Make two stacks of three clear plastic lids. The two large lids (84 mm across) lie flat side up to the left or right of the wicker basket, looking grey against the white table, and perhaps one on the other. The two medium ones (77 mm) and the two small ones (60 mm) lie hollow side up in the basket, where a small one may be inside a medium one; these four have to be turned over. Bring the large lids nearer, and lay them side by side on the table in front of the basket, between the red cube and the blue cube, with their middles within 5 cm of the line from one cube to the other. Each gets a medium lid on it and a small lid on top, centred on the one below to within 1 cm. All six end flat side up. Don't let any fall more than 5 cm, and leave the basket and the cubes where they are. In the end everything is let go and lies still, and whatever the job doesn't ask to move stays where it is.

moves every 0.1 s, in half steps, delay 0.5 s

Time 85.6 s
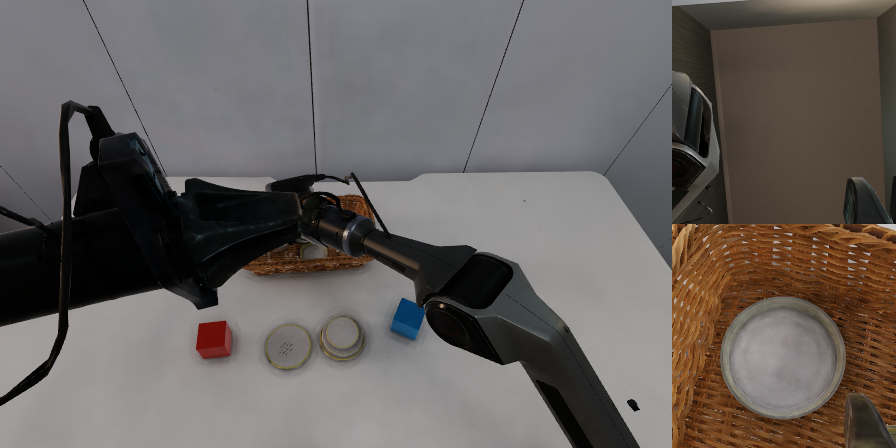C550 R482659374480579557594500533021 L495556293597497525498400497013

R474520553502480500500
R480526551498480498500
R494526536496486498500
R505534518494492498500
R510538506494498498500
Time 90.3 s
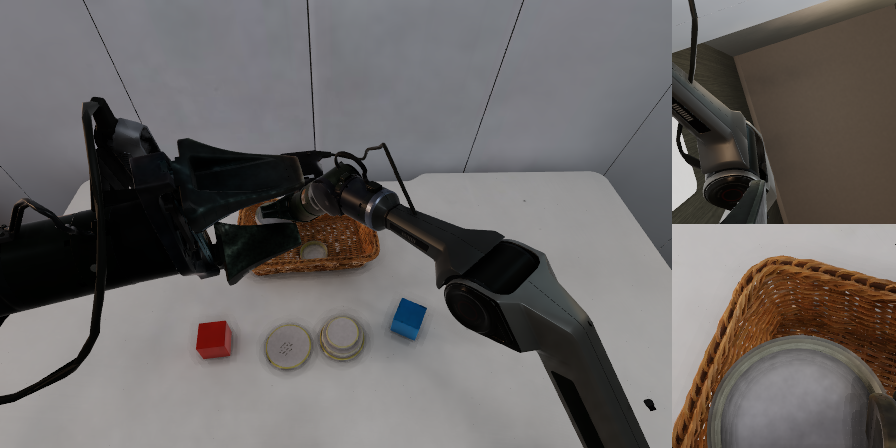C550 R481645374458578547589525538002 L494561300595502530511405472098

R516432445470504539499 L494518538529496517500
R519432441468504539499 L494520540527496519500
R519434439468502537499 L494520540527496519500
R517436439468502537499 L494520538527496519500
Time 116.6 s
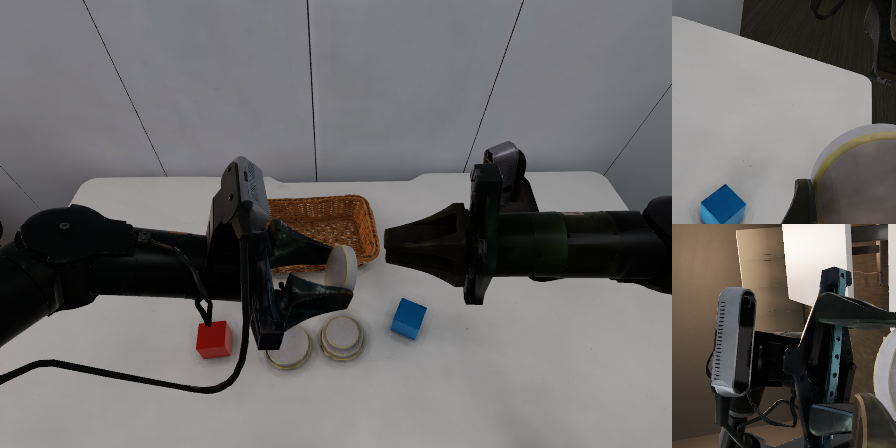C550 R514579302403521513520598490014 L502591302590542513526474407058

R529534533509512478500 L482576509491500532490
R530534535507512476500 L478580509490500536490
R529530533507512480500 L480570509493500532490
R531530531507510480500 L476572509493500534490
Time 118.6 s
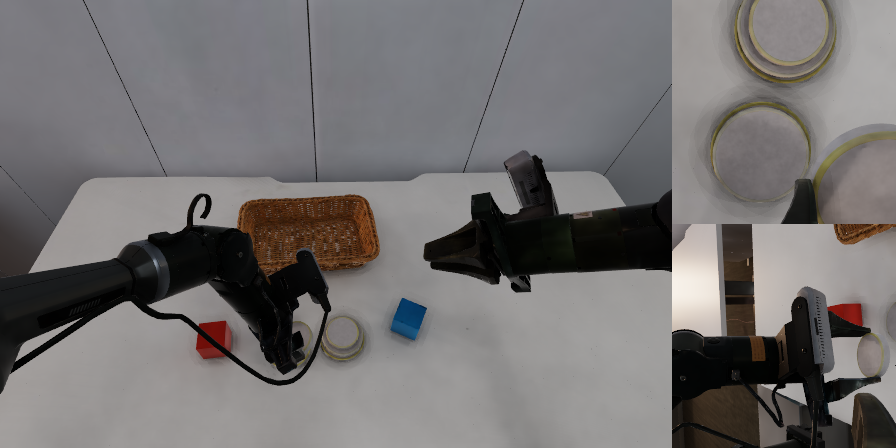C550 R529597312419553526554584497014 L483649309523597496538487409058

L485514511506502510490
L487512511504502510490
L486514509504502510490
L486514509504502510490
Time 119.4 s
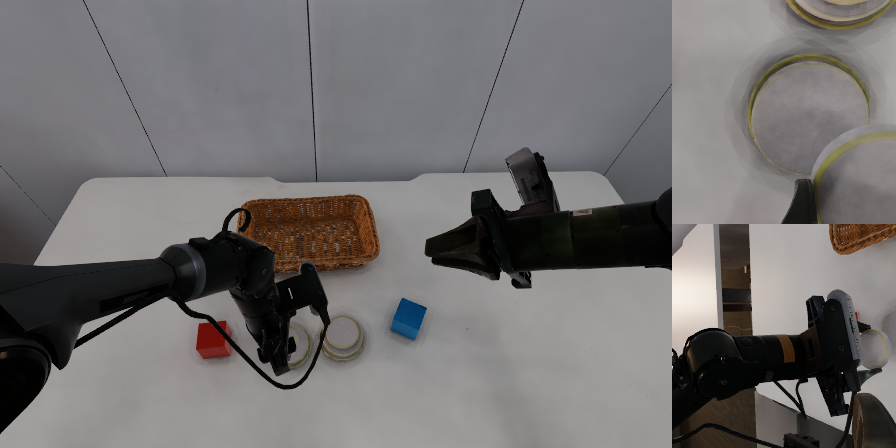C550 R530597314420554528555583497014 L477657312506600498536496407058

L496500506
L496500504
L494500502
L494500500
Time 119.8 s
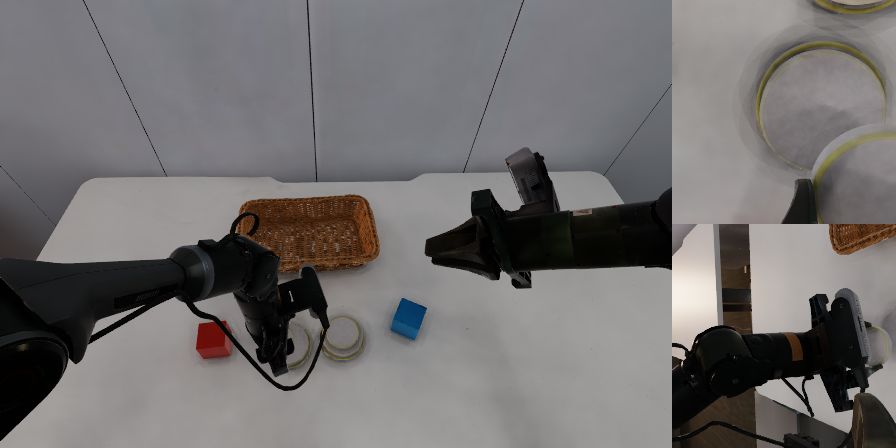C550 R530597314420554528555583497014 L475660313501600499535499406058

L496500500
hold
hold
hold
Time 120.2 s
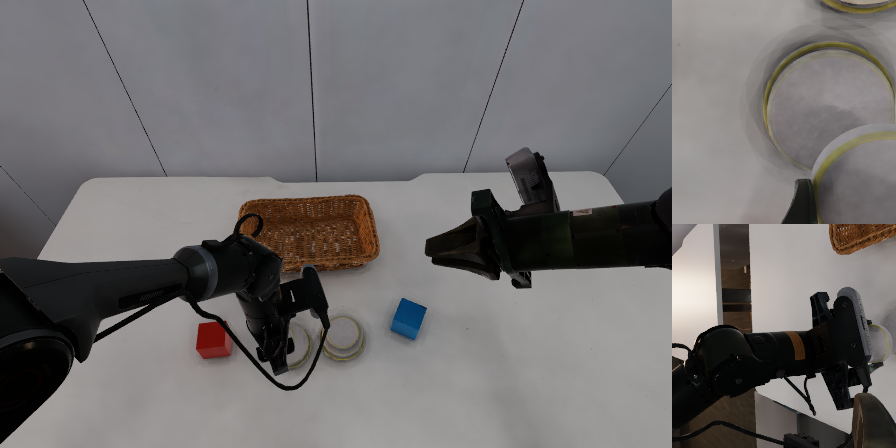C550 R530597314420554528555583497014 L475660314501600500535499406058

L508516508
L515528517
L521534523
L523532527
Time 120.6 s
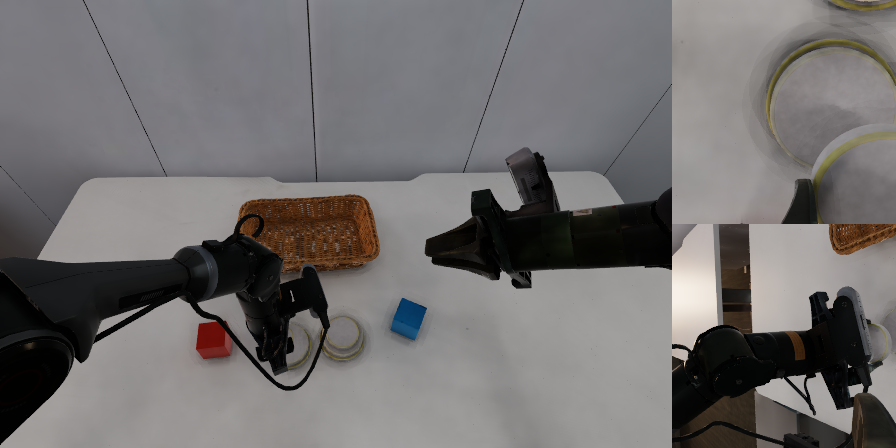C550 R530597314420554528555583497014 L475660314500600500535500406058

L517520521
L511518515
L508516510
L508518508
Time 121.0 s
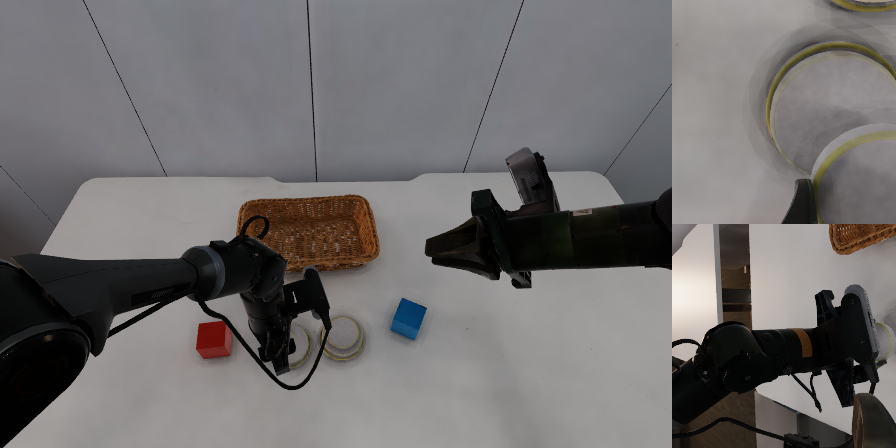C550 R530597314420554528555583497014 L476663315499600499535499406058

L506516508
L506516506
L504516504
L502518504
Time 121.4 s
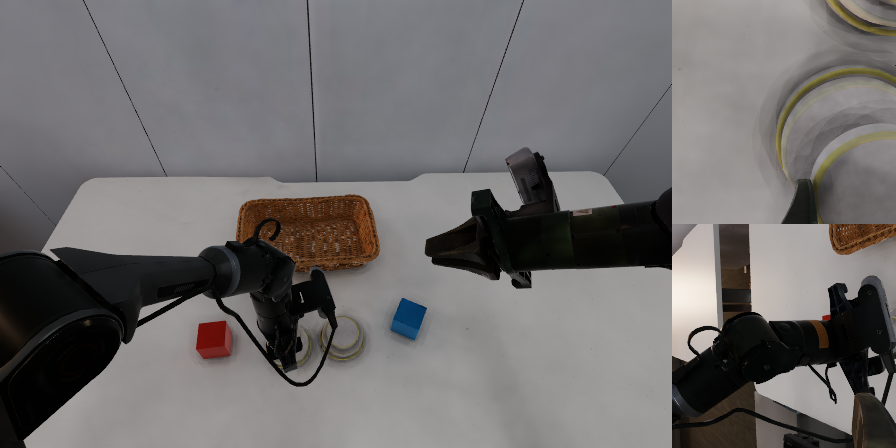C550 R530597314420554528555583497014 L478667317499600499535499406058

L502514502
L500510500
L500506500
L498504500
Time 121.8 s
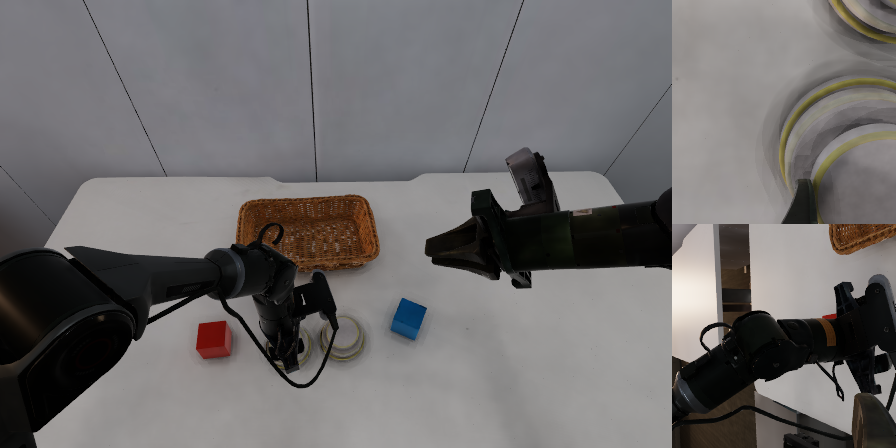C550 R530597314420554528555583497014 L478669317499600499535500406058

L498504500
L498504498
hold
hold
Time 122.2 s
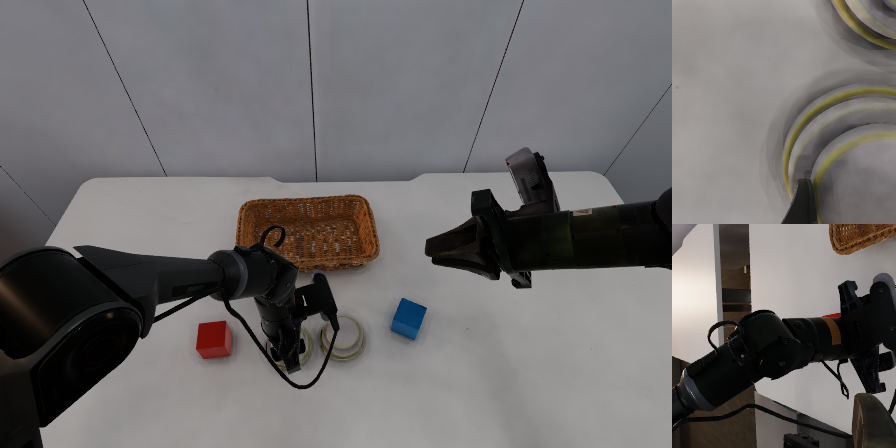C550 R530597314420554528555583497014 L479671318500600500535500406058

hold
hold
hold
L500500500500500498518
L500500500500500498518
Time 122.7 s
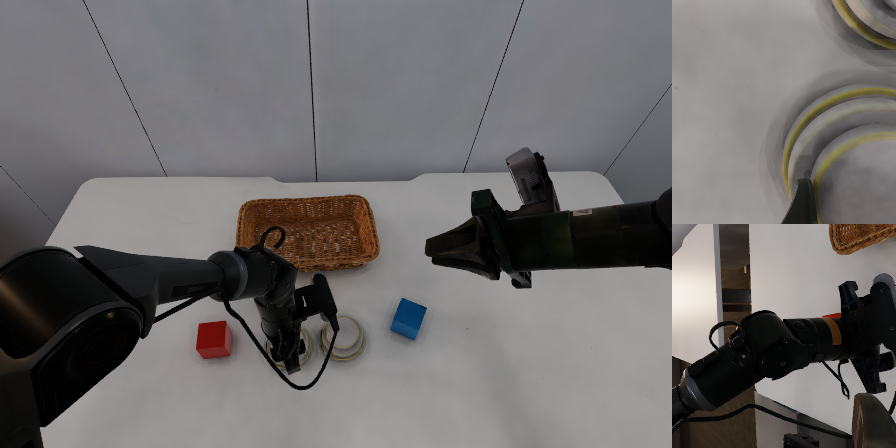C550 R530597314420554528555583497014 L479671318500600500535500406058

L500500500500500500511
hold
hold
hold
L500466500
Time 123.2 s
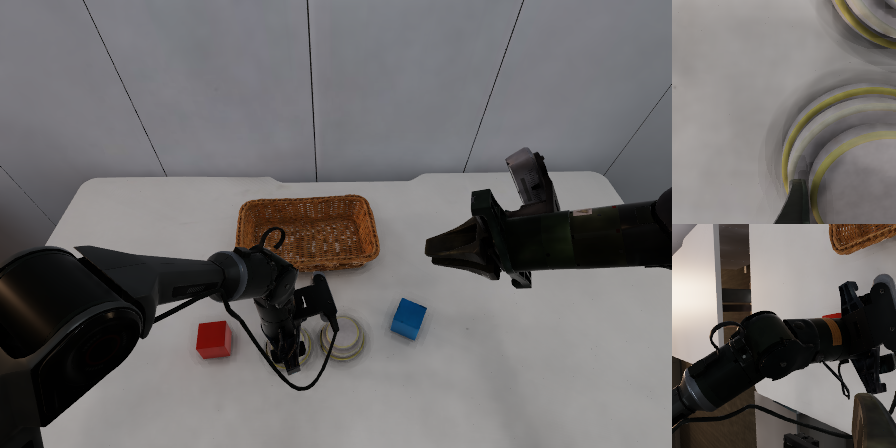C550 R530597314420554528555583497014 L478671318500600500535500406074

L498436500
L486396499
L472370501504500498500
L446370494506500498500
L422380489506500496500
L409404478506500498500
L407424468506502500500
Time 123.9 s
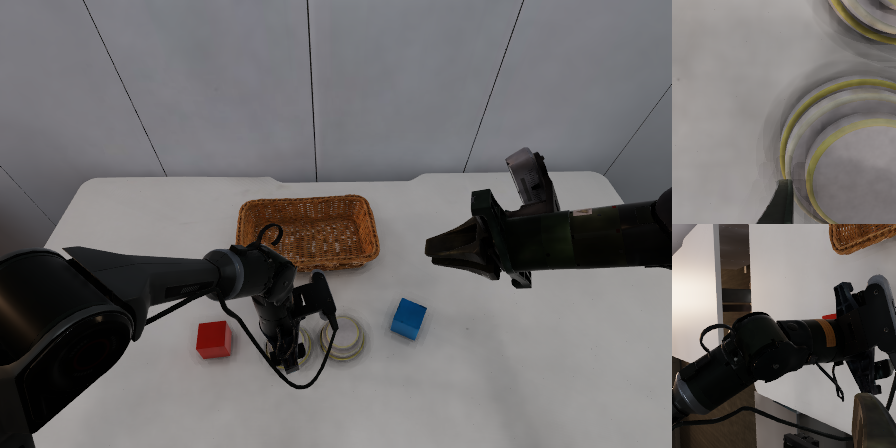C550 R530597314420554528555583497014 L478665317500600500535500406075

L433450471
L457468478
L473482485
L479486485500500500500
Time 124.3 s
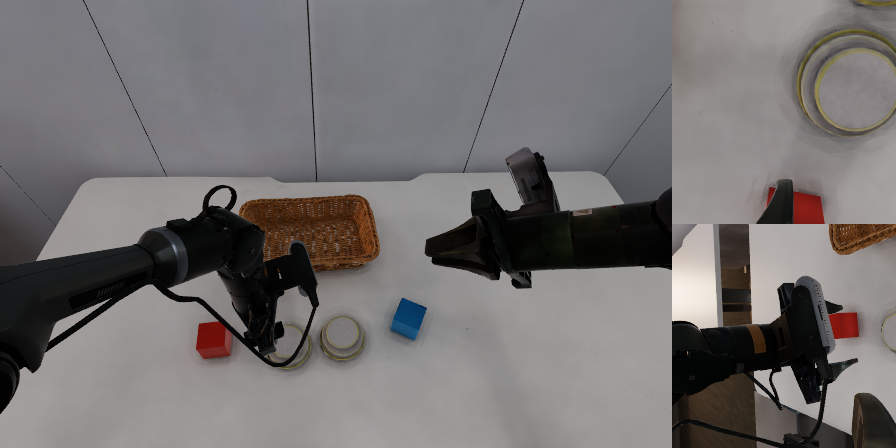C550 R530597314420554528555583497014 L468645317502600505535504407075

L481486487
L481486487
L485488487500500500500
L488490489
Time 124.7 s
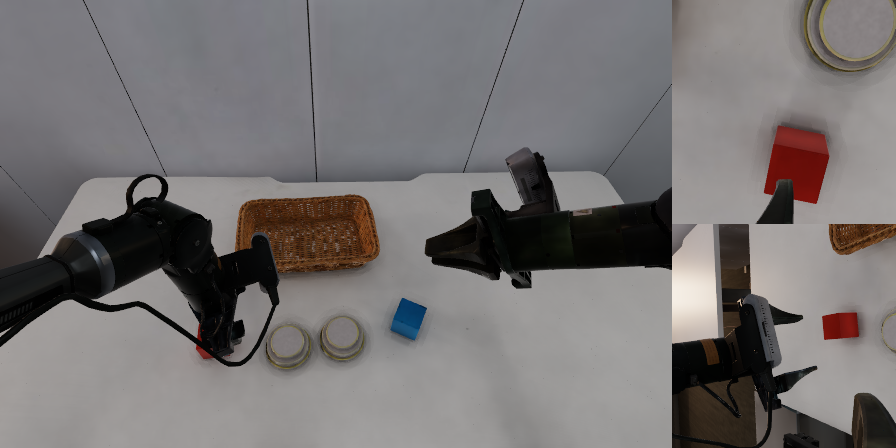C550 R530597314420554528555583497014 L459639314502600507535506406075

L494492490
L496494492
L496496492
L496496492
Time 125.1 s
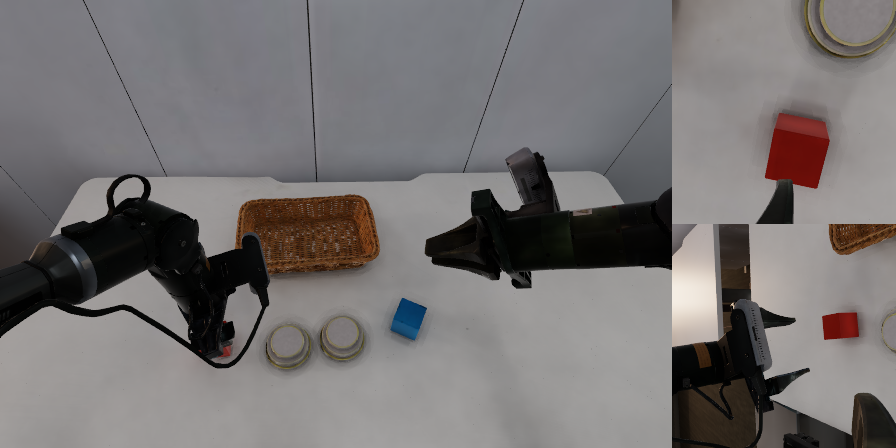C550 R530597314420554528555583497014 L457637313503600508535506407075

L496496492
L496496494
L498496496
hold
hold
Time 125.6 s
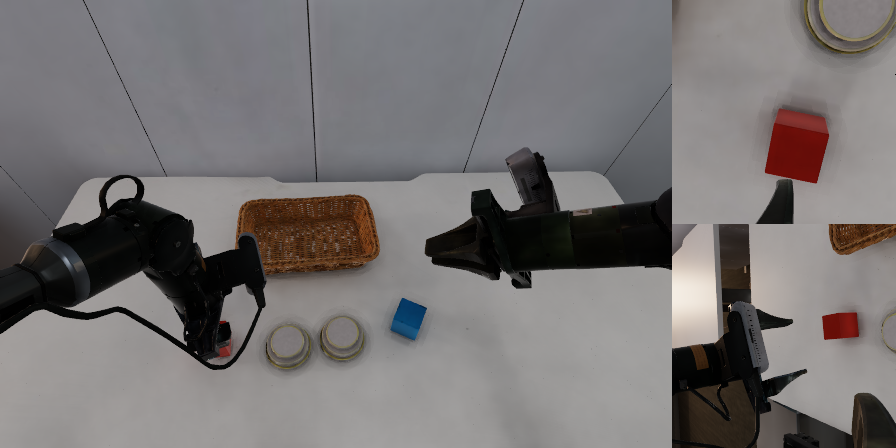C550 R530597314420554528555583497014 L457637313503600508535507407075

hold
hold
hold
hold
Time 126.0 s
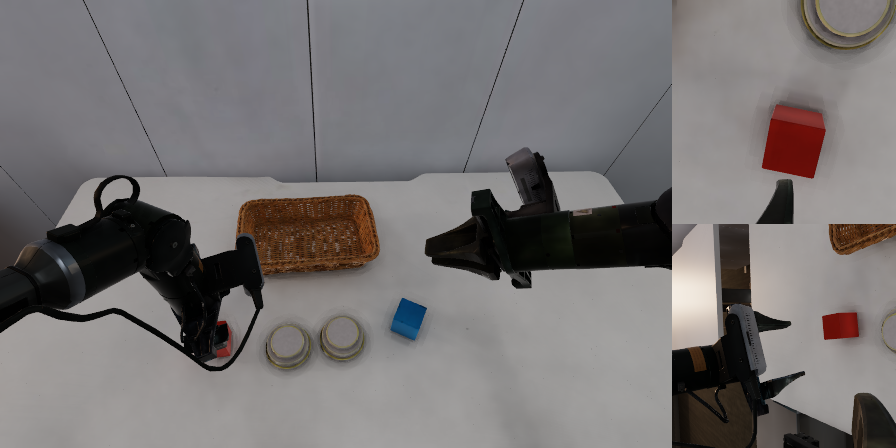C550 R530597314420554528555583497014 L456636312502600507535506407075

hold
hold
hold
hold
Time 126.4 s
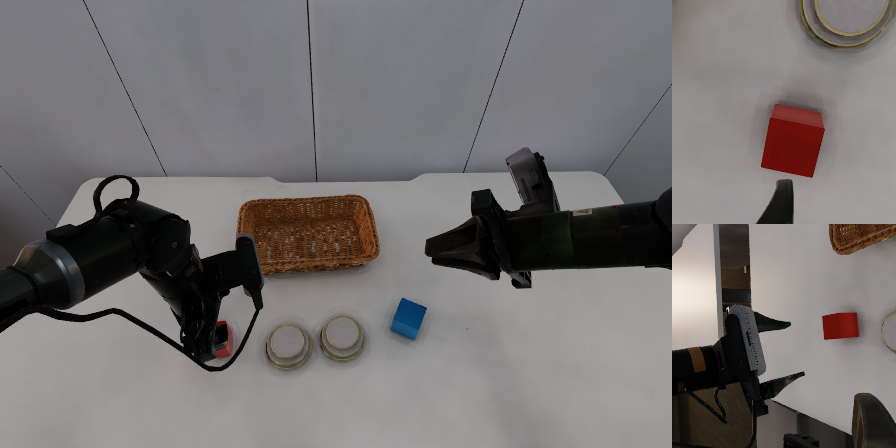C550 R530597314420554528555583497014 L456636312502600507535506407075

hold
hold
hold
hold
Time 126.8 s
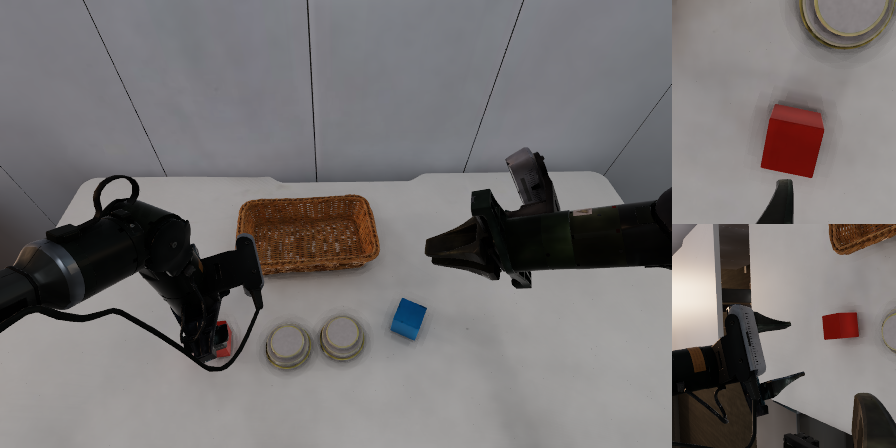C550 R530597314420554528555583497014 L456636312502600507535506407075

done
